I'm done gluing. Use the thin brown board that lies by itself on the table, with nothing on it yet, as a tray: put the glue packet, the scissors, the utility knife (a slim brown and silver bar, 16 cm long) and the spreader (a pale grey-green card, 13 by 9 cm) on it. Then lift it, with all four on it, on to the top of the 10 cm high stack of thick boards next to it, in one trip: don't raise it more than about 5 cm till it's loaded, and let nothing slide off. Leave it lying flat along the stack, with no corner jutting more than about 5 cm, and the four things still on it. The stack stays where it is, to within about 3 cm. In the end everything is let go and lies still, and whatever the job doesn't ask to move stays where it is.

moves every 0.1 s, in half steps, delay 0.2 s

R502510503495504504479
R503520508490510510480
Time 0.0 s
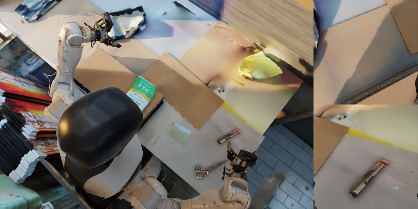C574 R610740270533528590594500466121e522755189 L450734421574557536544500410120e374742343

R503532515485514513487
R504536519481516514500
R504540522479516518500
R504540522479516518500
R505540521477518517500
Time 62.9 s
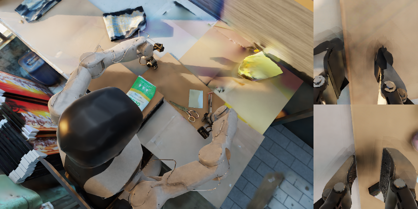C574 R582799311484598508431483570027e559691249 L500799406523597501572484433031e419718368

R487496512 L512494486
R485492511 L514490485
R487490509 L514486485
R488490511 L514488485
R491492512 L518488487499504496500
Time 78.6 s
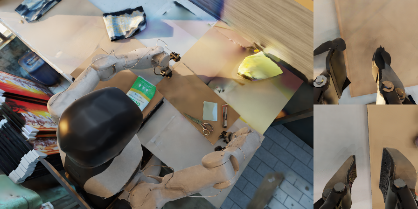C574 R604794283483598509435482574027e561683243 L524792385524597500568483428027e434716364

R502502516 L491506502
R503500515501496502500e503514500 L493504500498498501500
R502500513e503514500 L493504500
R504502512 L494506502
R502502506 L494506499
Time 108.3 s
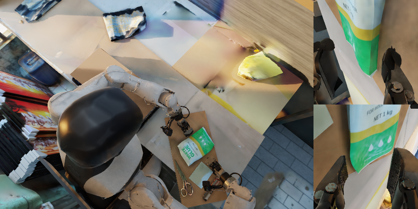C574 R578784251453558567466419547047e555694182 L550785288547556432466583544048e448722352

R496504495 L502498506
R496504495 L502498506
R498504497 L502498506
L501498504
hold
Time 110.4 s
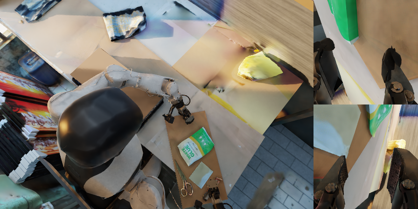C574 R577786221485535592494406534047e531708159 L554788308549555432465583543048e449721352

R475502446500530500500 L509508533
R474506452498524501500 L508508531
R477504455498524501500 L506506525500496500500
R475502446499532498500e416496480 L508504524
R473506453498524501500e425502486 L506504518
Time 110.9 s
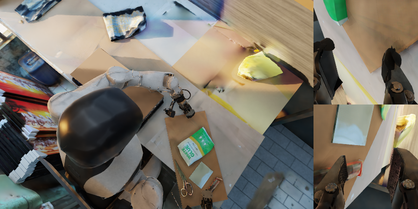C574 R572787210504536593502407536047e516706151 L555789316550555433465583542048e451721350

R478502457500524500500 L505504516
R480500453499528498500 L503504515
R477504455498524501500 L504504512
R480502463498520501500 L502502503
R482502466499518498500e444506501
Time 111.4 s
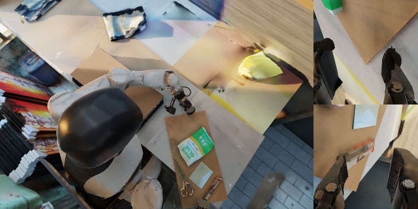C574 R567788198526537589510407536047e499705148 L556790321550555433465584542048e453721348

R481504467498516501500e444510504
R489500475500516500500
R493498483499510498500
R494500485499508498500
R494500485500508500500
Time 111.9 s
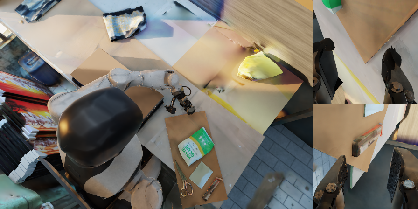C574 R562789189540538583516408535047e486705148 L557790322550555433465584542048e453721347

R492500486500508500500e472510506
R492502486500508500500e470510507
R496498488502508499500
R497498490
R498500494
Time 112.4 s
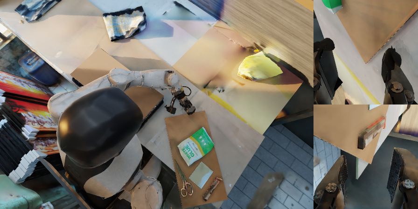C574 R560789186545538581519408534047e481706149 L557790322550555433465584542048e453721347

R499500496
hold
hold
R499512496503502498487 L500504500497496502500
R498526494506502495487 L501506502494492505500
R496542498512502493492 L498510504492488509500
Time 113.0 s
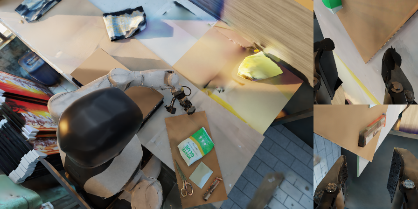C574 R560789185546538580518407533045e480707150 L557790322551554433465584541047e453721347

R498548501516500491500 L498510504490488510500
R501534504509500496500e494568522 L497508502495492506500
R505518516508502494500e484554522 L498512504493490510500
R507506522511502492500 L497512502488486514500
R505506516509500496500 L497510502492490509500
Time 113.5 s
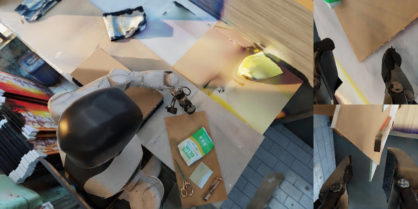C574 R559798185547529583515404525035e481720153 L557791322553553434457584534047e453723347

R502506516508500497500e490532517 L498508501495492506500
R500506517506500495500e485534521 L498508504495492506500
R505502516506502495500 L497508502495492506500
R505502511505502496500 L497508502496494505500
R503504510505500496500 L497506502495496504500
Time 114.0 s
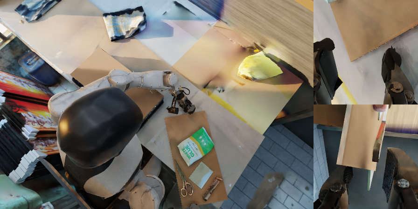C574 R560799190549519585509402517035e479729157 L557793322555553435448582523047e452724347

R499504513506500498500 L498506501495496504500
R499504513506502498500e492522516 L498506501496494505500
R498504511e490522517 L499504498498496504500
R502502506 L497504500
L497504502
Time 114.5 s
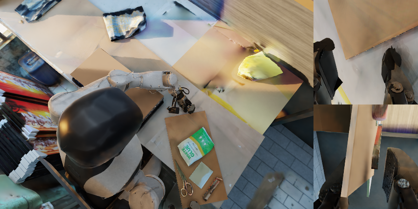C574 R560800193550515585507401513035e478733159 L557793323556552435444581518047e452725347

L498504501
L497504502
hold
hold
hold
hold
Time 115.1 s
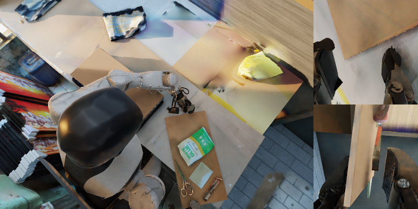C574 R560800194550514585507401512035e477734160 L556794323556552435444581517047e451725347

R500500500502498499465
R500500500502498499465
R502500499500500500478
hold
R500494500
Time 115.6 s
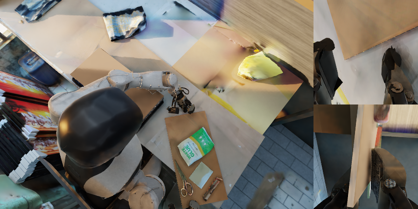C574 R560800194550514586507401512005e478734161 L556794323556552435444581517047e451725347

R500488500504500502500
R502478499508500504496
R503472500511500505496
R503468500508500507497
R503466500507500510497
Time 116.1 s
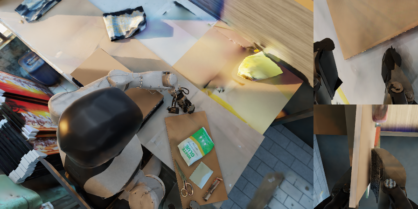C574 R560797194550512586509401508004e477733160 L556794323556552435444581517047e451725347

R506466501503500510498
R506468501498500511498
R506472501497500510498
R503476500499500508498
R503484500
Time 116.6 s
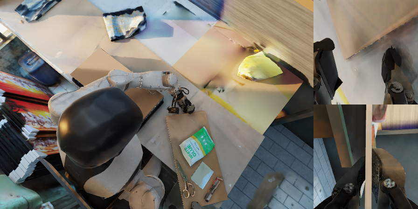C574 R561791194549515586519402506003e475727157 L556794323556552435444581517047e451725347

R503490500e507486492
R503494500e508492494
hold
hold
hold
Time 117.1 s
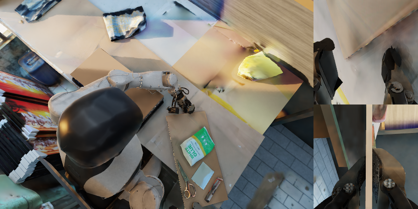C574 R561788194549517586522403507003e475723155 L556794323556552435444581517047e451725347

L507502490
L514504482
L518504474
L519502476
L516502478
L516502481
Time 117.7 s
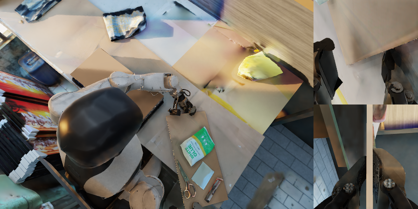C574 R562788194549517586522403506003e475723155 L559794319556552435444581517047e454725344

L513502483
L511500485
L509500488
L509500488
Re508494494 L506494488
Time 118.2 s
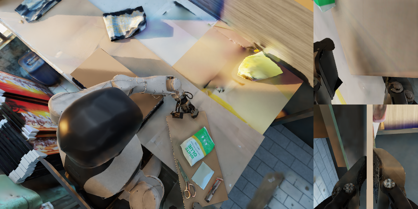C574 R562788194549516586522403506003e475723155 L562795316556552436443581517047e457725340

R498500501500500497498e509496496 L503490488
R498500501504498495498 L502484489
R500498503504498495498 L502478489
R501496504502500493498 L505476489
R501496502502500493498 L509472488
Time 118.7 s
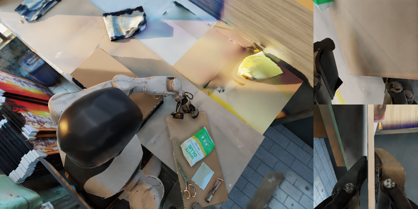C574 R561788194549515586520402505003e476723155 L562795315556554437442580517047e457725340

R500496500502500493498 L509468486
R501496502504500492498 L509466488
R500496503502500493498 L509468488
L509474488
L508480487
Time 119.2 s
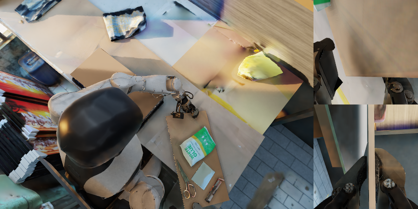C574 R562787194549510586515401503003e476725156 L562792316556554437442580517047e456724343

L508480487
L508480487
L508482487
L506486488
L505486489
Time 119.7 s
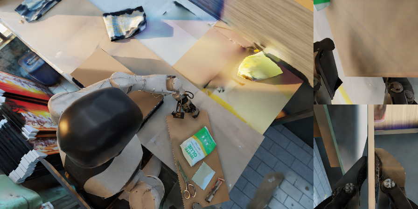C574 R562787194550510586514401503003e476725156 L562791316556554437442580517047e455724343

L505488489
L505490489
L503490488
L503490488
L505490489
L505490489
L505490489
L505490489
L502490489
L502492489
L505492489
L505492489
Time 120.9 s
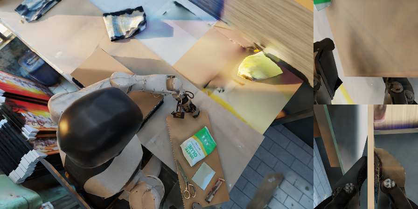C574 R562787194550510586514401503003e476725156 L563791316556554437443580517048e455724343

L503492490
L502492489
L502492489
R498490504502500499498 L501478492
R498482504502500496498 L500464493
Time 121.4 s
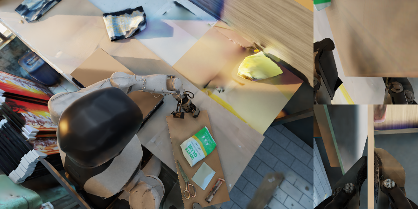C574 R562787194550510586514401503003e476725156 L563791316556554437443580517048e455723344

R498466507504498492498 L500442493497500500500
R496456508506498491498 L495430494
R491446514506498488498 L487414499
R487440522508496487498 L478406507499500496500
R483450530506494491498 L467418516499498496500
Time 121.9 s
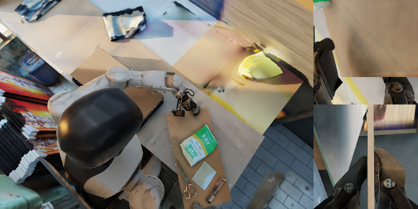C574 R561780195550505586509400500003e473723156 L561781317556554437441579516048e450720351

R480462537504492492498 L458436521499498498500
R480472537502494493498 L458452521499498498500
R478480541502492496498 L453464524499496496500
R474488546500492497498 L447476529499496498500
R474494546502492499498 L445486530497496500500
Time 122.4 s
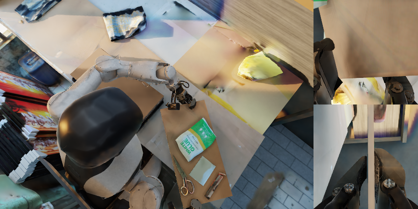C574 R557770202547498588503400496003e469720156 L553767324559554440441580514048e438716362

R472496546502492499498 L444492529497494500500
R471498549500490500498 L441496531497494500500
R473498547500490500498 L443498530497496500500
R474498549500492500498 L445498530499496498500
R472500550500492500498 L442498533499494498500
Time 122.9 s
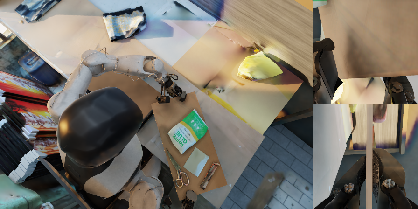C574 R551769214541497591501400496003e466718157 L538763335563554444441580510048e420714369

R473498547501492502498e482512513 L444498529497494500500
R473498547501492502498e482514513 L446498527497494500500
R473496552502492499498 L443496530499494498500
R475498551502492499498 L444498529499494498500
R474498549502490499498 L445498526497496500500
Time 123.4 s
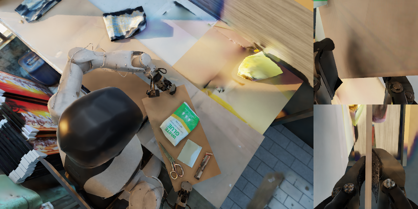C574 R545769225535498594502400497003e462720159 L524763346567554449440580506048e405712371

R472498550502490499498 L441498528497496500500
R471498549503492500498 L445498526496494498500e443496490
R471498549501492502498 L443498527497494500500e442496488
R471498551500490500498 L440498527499494498500
R472496550502492499498 L443498524499496498500
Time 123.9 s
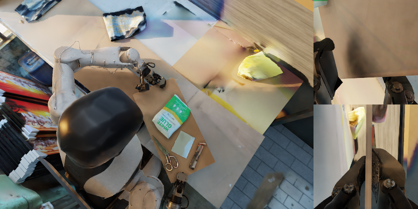C574 R538769237528497596502400496003e461721161 L510763355570554453440580502048e390709370

R470498550503492500498 L443500524497496500500
R468498551503490500498 L439498525497494500500
R471496549502492499498 L442498523497494500500
R468496548500492500498 L442500523499494498500
R467496549501490502498 L439498522499494498500
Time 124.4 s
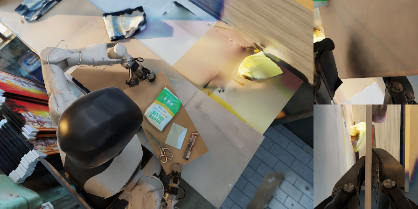C574 R532769249521497598502400497003e460723162 L495763365573554458440580498048e377705367

R468496548503490500498 L443500520497496500500
R468496548502492499498 L443500520497496500500
R465496550502492499498e506508501 L437500522497494500500
R467496549503490500498e509508498 L438502521497494500500
R466496548503490500498 L439504518497494500500
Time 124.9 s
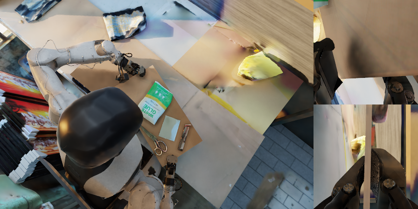C574 R525769260515498599503400497003e458726165 L480763373576553464441581495048e366699362

R462496550503490500498 L435504520497494500500
R464496549503490500498 L440504519497494502500
R464494549503490500498 L440504519497494502500
R461494551503490500498e510512503 L435502520497494500500
R461494548501490502498e512512499 L437504516497494500500
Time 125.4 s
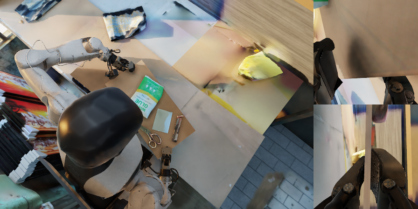C574 R517770271507498600503400497003e459729166 L465763381578554469441580490048e358693356

R460494547501490502498 L437506516497494500500
R460494550502490499498 L435504516497494500500
R460494547503490500498 L439504515496494501500
R460494547503490500498e518518501 L439504515496494501500
R458494551503490500498e526520498 L436504517497494500500
